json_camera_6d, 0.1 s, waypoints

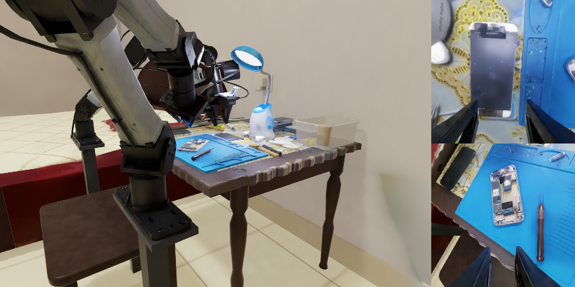R -82 -62 718, -4 51 86, 86 45 -23, 26. L 20 -83 978, 19 98 10, -79 21 -58, 49. Camera 241, 0 -96 -27
{"right": {"position": [-0.082, -0.062, 0.718], "rotation": [0.501, -0.733, 0.460, 0.865, 0.448, -0.227], "gripper": 0.026}, "left": {"position": [0.020, -0.083, 0.978], "rotation": [0.585, -0.034, -0.810, -0.788, 0.209, -0.579], "gripper": 0.049}}

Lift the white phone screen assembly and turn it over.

{"right": {"position": [-0.082, -0.061, 0.718], "rotation": [0.507, -0.728, 0.461, 0.862, 0.446, -0.242], "gripper": 0.026}, "left": {"position": [0.034, -0.080, 0.987], "rotation": [0.536, -0.061, -0.842, -0.820, 0.200, -0.537], "gripper": 0.049}}
